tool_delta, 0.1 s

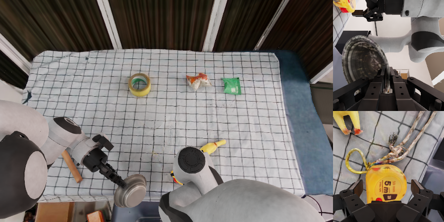R 61 841 97, 1 100 0, 32 -1 -95, 85. L -152 724 56, 78 0 -62, 0 -100 0, 7. Camera 866, -1 91 41, 100 1 0

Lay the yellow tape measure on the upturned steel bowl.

R500500500500500500496 L500500500500500500493
